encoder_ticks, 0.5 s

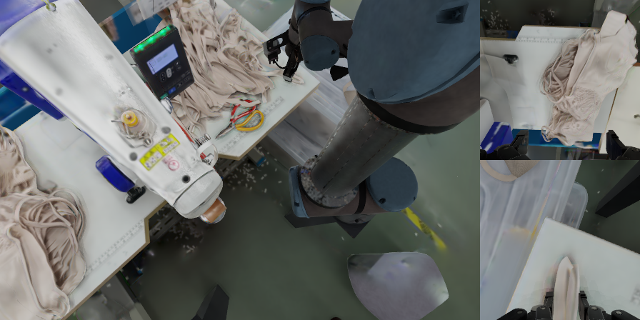R joints 49 -82 133 -141 -90 -61, 396 -464 16, 0 0 -100, -36 93 0, 31. L joints 73 -126 112 -103 -82 -16, 375 362 418, 48 0 -88, -2 100 -1, 88. Camera 144 8 751, 20 -20 -96, -69 -72 0
2611,1118,3557,449,1020,1353,31,2876,610,3322,876,1117,1866,88

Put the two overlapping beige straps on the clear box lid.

2613,1119,3554,451,1020,1355,0,2876,610,3322,876,1117,1866,88
